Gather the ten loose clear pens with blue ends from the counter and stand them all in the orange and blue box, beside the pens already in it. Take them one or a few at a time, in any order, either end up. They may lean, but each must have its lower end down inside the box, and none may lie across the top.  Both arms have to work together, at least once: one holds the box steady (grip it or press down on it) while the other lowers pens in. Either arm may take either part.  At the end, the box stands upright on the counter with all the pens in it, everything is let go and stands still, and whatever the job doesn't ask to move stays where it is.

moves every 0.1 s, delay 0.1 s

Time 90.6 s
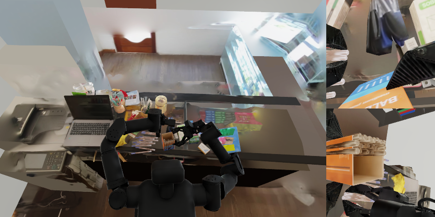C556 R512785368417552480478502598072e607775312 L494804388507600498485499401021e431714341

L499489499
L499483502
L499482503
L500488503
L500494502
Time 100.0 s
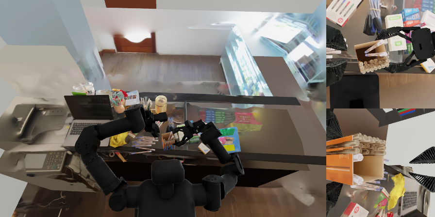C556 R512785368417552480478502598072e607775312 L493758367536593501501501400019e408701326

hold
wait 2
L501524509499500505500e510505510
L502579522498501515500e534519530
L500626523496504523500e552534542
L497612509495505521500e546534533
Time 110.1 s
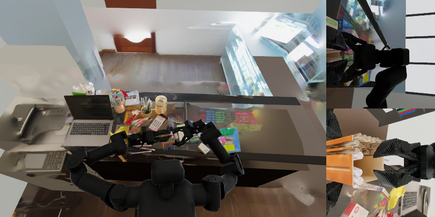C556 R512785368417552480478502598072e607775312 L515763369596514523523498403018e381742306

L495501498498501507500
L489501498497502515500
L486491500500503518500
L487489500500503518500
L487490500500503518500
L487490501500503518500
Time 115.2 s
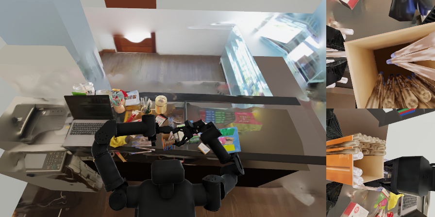C556 R512785368417552480478502598072e607775312 L485803370507600498504498400018e420708336

L500504500
L500502499
L500501500500500501489
L500501499500500501489e502495499
L499501499500500500493
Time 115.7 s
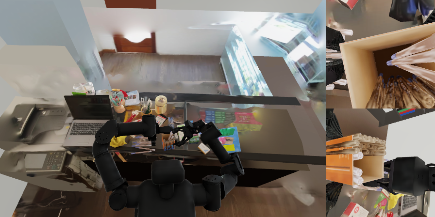C556 R512785368417552480478502598072e607775312 L485804370507600498504498400013e421708336

hold
hold
hold
L499495500
L499489500
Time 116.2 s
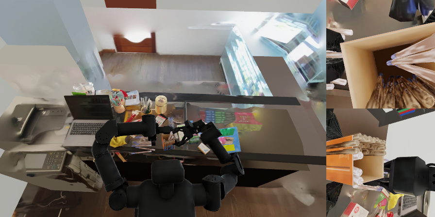C556 R512785368417552480478502598072e607775312 L484804370507600498504498400010e421707336

L500484501
L500482502
L501488502
L501494502
L501497501
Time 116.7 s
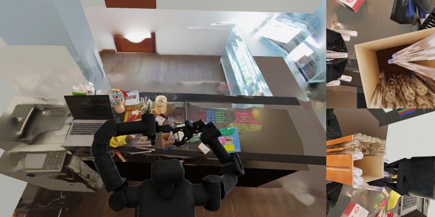C556 R512785368417552480478502598072e607775312 L484799370506600498504498400010e421704334

L501497501
L501497501
L501497501
L501498501
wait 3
L508484502500498495500e493496495
L524442505501494480500e474489482
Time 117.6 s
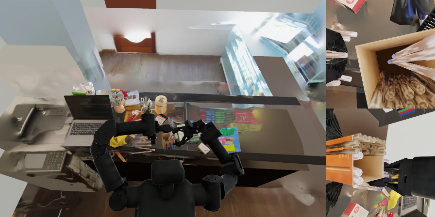C556 R512785368417552480478502598072e607775312 L484798370508600498504498400011e419703333

L538386509504491464500e454482465
L537345508508491456500e446482453
L520397504507495473500e468490470
L508408497508498478500e474495472
L506422488505500480500e478498476
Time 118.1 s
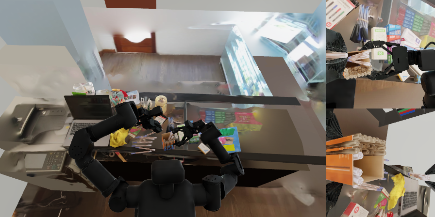C556 R512785368417552480478502598072e607775312 L498747370557582507514499401010e402698319

L501446497505499487500e486498484
L500489499
hold
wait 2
L505501501501499493500
L511500502502498485500
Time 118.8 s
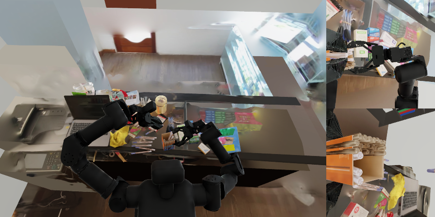C556 R512785368417552480478502598072e607775312 L500730369569571511514502401011e395699313

L511502501501498482500
L512503501501498481500
L512503501502497481500
L511504500501497482500
L512503499501498482500
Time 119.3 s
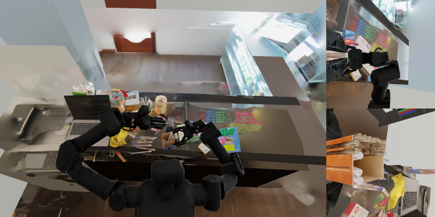C556 R512785368417552480478502598072e607775312 L506729371588544518520501402011e385712309

L512504499501498482500
L511508500501498483500
L511510500501498484500
L507516499500499491500
L503520497498500497500
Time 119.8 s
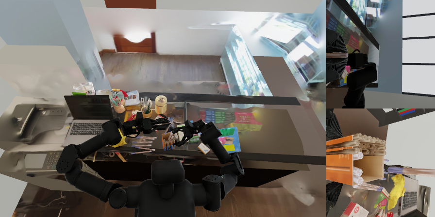C556 R512785368417552480478502598072e607775312 L512729372596515523524499403011e380725305

L501517498
L500517499
L500516499
L501516499
L501516498
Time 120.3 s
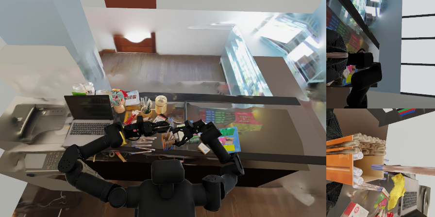C556 R512785368417552480478502598072e607775312 L512736371596513523524498403011e380729305

L501517498
L500516498
L500516499
L501516499
L501517499
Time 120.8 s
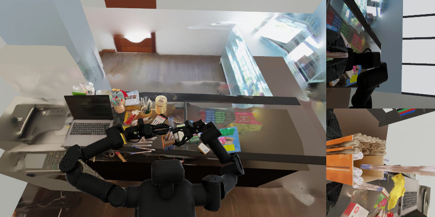C556 R512785368417552480478502598072e607775312 L513743371596513523524498403011e380731305

L501517498
L501516498
L501516498
L501516498
L501517499
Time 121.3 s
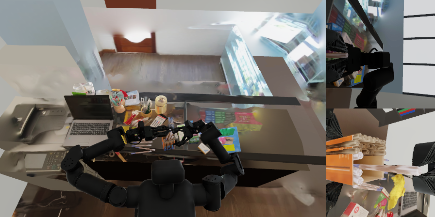C556 R512785368417552480478502598072e607775312 L513750371596513523524498403011e380734305

L501516499
L500516500
L500516500
L500517500
L501517500
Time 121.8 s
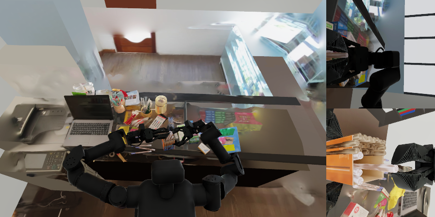C556 R512785368417552480478502598072e607775312 L513758370596513523524498403011e380736306

L501516500
L500516499
L500510500500500500509
L500505500500500500509
L500502500500500500507
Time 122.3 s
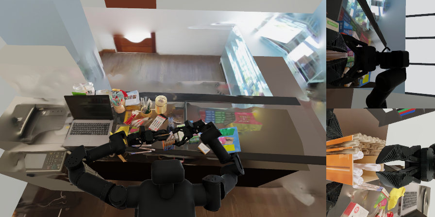C556 R512785368417552480478502598072e607775312 L513763370596513523524498403014e381739306

hold
hold
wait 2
L495500498499502508500
L489499497499504516500
L487489498502505518500
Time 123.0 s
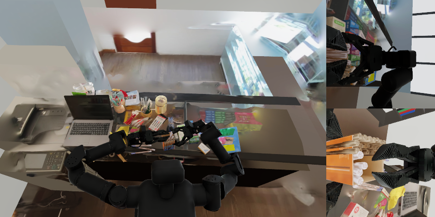C556 R512785368417552480478502598072e607775312 L512766370595522521522497402018e381737307

L488489497502505518500
L488490496501506518500
L488490498501505517500
L493491501502503510500
L495493499502503509500
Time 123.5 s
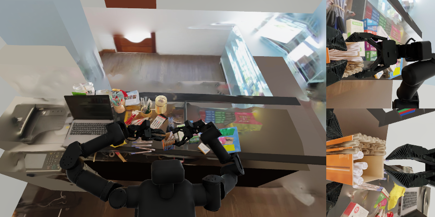C556 R512785368417552480478502598072e607775312 L505764368585550512513502401018e382725309

L491497498500503512500
L493493499501503512500
L494492500501503511500
L494493498501503510500
L494493499501503510500
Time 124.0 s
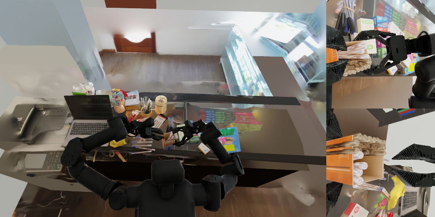C556 R512785368417552480478502598072e607775312 L501764366574567508507504400018e387717313

L495494500501502508500
L495491500501503512500
L492489498500504517500
L493485499501505518500
L491485500501505518500
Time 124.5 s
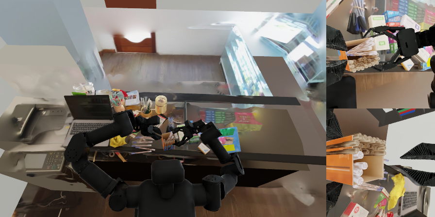C556 R512785368417552480478502598072e607775312 L497761365557582503500504400018e395706317

L495490500501503511500
L500495501501501503500
hold
hold
hold
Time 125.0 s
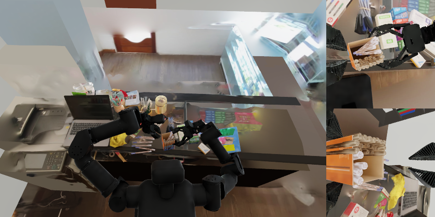C556 R512785368417552480478502598072e607775312 L495758365546589502496504400018e402699320

hold
L496528497499501508500e509501508
L482587486498504524500e527505525
L466627470497509536500e542512537
L465604466496511531500e538514531
L482547479497506515500e519508515
L496511494500501503500
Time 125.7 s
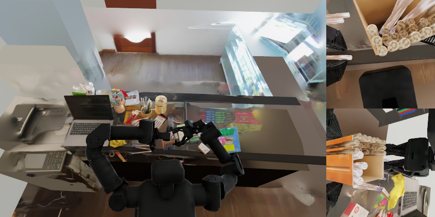C556 R512785368417552480478502598072e607775312 L484797358508600498485499401018e414702330

hold
hold
hold
hold
hold
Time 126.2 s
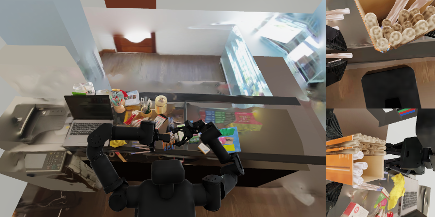C556 R512785368417552480478502598072e607775312 L484798357507600498485499401018e415703331

hold
hold
L500505500
L501509500
L500510499
L500509498
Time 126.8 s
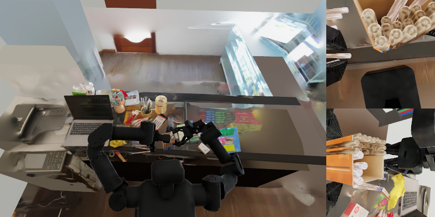C556 R512785368417552480478502598072e607775312 L484800357507600498485499401018e415704332

L500509499
L500509499
L500508499
L500505500
L500502500
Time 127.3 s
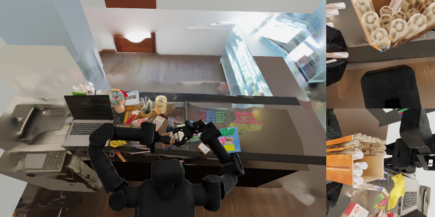C556 R512785368417552480478502598072e607775312 L484804356507600498485499401018e415706333

L500501500500501500489
L500501500500501500489
L500501501500500500492
hold
hold
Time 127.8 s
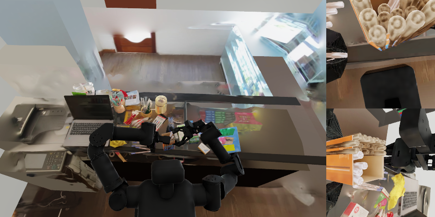C556 R512785368417552480478502598072e607775312 L485804356507600498484499401010e415706333

hold
L499495501
L498489501
L499484502
L499483503
L500489502
L500494502
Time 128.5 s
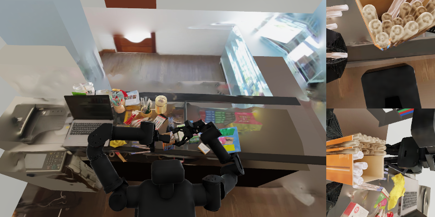C556 R512785368417552480478502598072e607775312 L484799356507600497484498401010e415703332

L500497501
L501498501
L501498501
L501498500
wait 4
L507485505500497495500e494497496
L523444517499491482500e478493483
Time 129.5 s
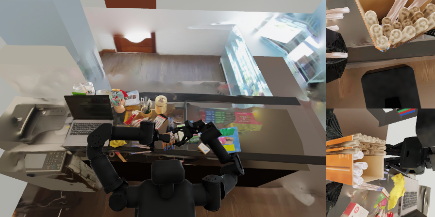C556 R512785368417552480478502598072e607775312 L484797356508600497485498401010e413703330

L535389532500486465500e459490467
L532347536504486455500e451491456
L514398523505492472500e470495471
L502407513506495476500e477498475
L500420503503498479500e480501478
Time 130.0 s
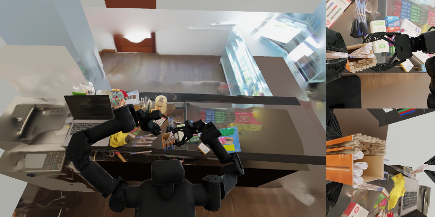C556 R512785368417552480478502598072e607775312 L496748366557582503502502400010e398699317

L496444508505497487500e487500485
L499488501501500497500
hold
hold
hold
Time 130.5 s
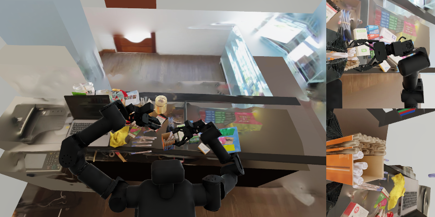C556 R512785368417552480478502598072e607775312 L496731367568573507504506400010e393700312

L506501503500498492500
L512500504500496485500
L512502503499495483500
L513501503500496483500
L513502502500496483500
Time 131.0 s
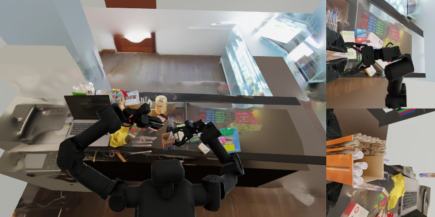C556 R512785368417552480478502598072e607775312 L501730370581557512511505401010e388708310

L513503502499496483500
L513503502499496483500
L514503502499496483500
L514504502499496483500
L513506502499496483500
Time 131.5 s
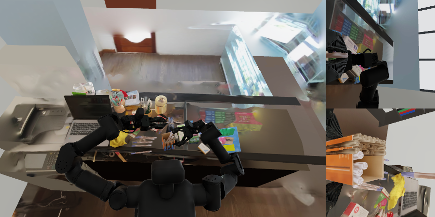C556 R512785368417552480478502598072e607775312 L508728372594529520520502402010e382720307

L509512500499498488500
L506517499499499493500
L504517499499499497500
L502518498
L501517499
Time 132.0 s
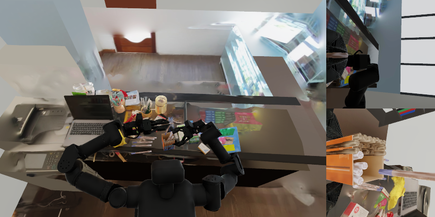C556 R512785368417552480478502598072e607775312 L512733373596514523524498403010e380728306

L500517499
L500517499
L501516499
L501516499
L501517498
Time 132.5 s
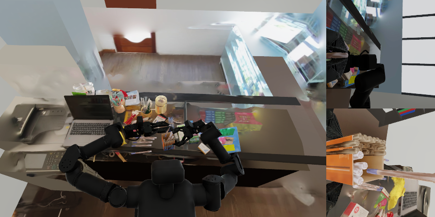C556 R512785368417552480478502598072e607775312 L512740373596514523524498403010e380730305

L501517498
L500517499
L500516499
L500516499
L501516499
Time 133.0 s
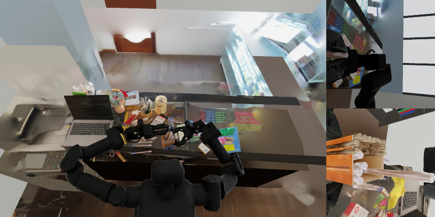C556 R512785368417552480478502598072e607775312 L512747372596514523524498403010e380733306

L501517499
L501517499
L500517500
L500516500
L500517500
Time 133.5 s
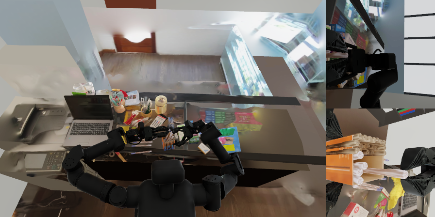C556 R512785368417552480478502598072e607775312 L512754372596514523524498403010e380736306

L501517500
L501517500
L500516500
L500516500
L500511500499500500509
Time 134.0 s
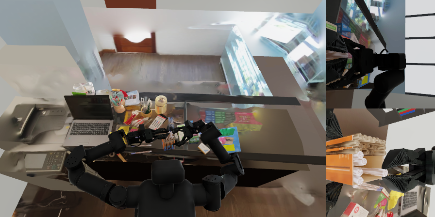C556 R512785368417552480478502598072e607775312 L512762372596514523524498403011e381738306

L500505500499500500509
L500501500500500500507
hold
hold
hold
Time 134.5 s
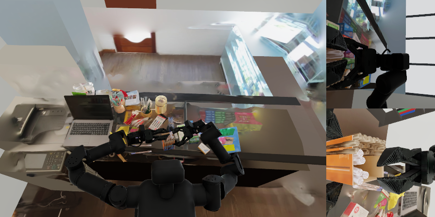C556 R512785368417552480478502598072e607775312 L512763372596514523524498403018e381738307

hold
L495501499499502507500
L489500499499504515500
L486491501501504518500
L486489501501504518500
L487489501501504518509
L487490501501504517509
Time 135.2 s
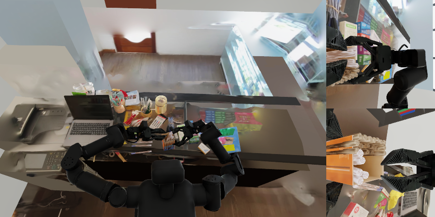C556 R512785368417552480478502598072e607775312 L506766371590541516517500401019e381730308

L493490501501503510507
L493492502501502509500
L491497500500502512500
L492493501501502512500
L493492500501503511500
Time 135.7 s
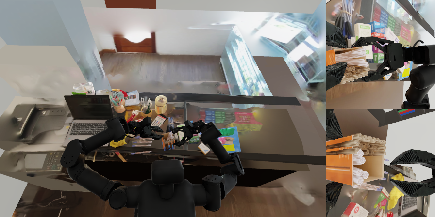C556 R512785368417552480478502598072e607775312 L501765370579561511512502401027e385721312

L494492500500503510500
L494493501500502510500
L495494502501502508500
L494491501501503512500
L491489500500503517500
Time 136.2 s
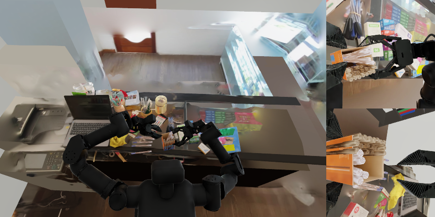C556 R512785368417552480478502598072e607775312 L498763370567574506506503400027e391712316

L492484501500504518500
L491485502500504518500
L495491502501502511500
L499495501501501503500
L499499501
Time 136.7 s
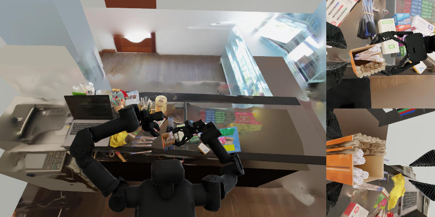C556 R512785368417552480478502598072e607775312 L494759369546589502500503400027e402699321

hold
hold
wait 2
L498512505500500503500e505500505
L493543515498501512500e519502517
L486578522497503521500e536507530
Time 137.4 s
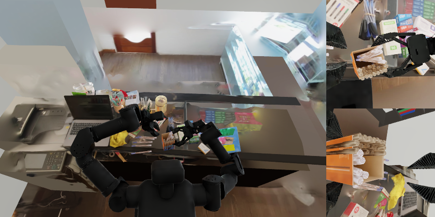C556 R512785368417552480478502598072e607775312 L493762372542591503499504400027e404700322

L478597520496505526500e545512535
L473590514496506525500e543515530
L479561508498505518500e530512520
L490527502499502508500e514506509
L498506499
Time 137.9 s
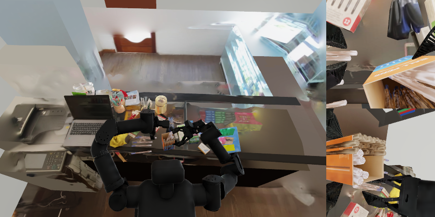C556 R512785368417552480478502598072e607775312 L483798381507600498491499400027e421704334

hold
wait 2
L500505499
L499509500
L499508499
L500507499
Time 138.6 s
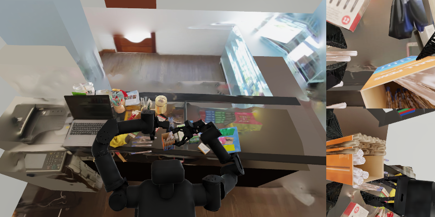C556 R512785368417552480478502598072e607775312 L483800381507600498491499400027e422705335

L501508500
L500507499
L500507499
L501507499
L501507499
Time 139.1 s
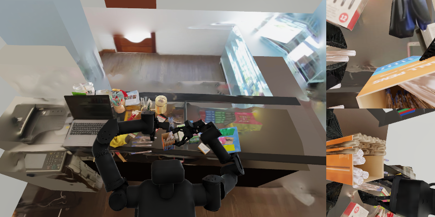C556 R512785368417552480478502598072e607775312 L483803381507600498491499400027e422706336

L500504499
L500502500
L500501500500500500489
L500501500500500500489
L500501500499500500491
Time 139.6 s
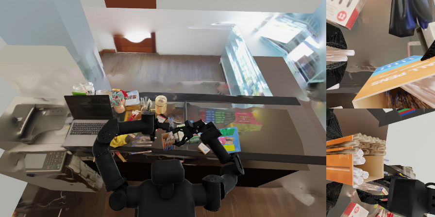C556 R512785368417552480478502598072e607775312 L483804381507600498491499400023e422707336

L500501500499500500495
L500501500500500500495
L500501499500501500495
L500495499500501500505
L499489499
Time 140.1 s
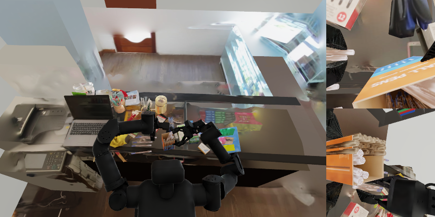C556 R512785368417552480478502598072e607775312 L483804381507600498490499400021e422707336

L499484501
L499482502
L500488501
L501494501
L501497500
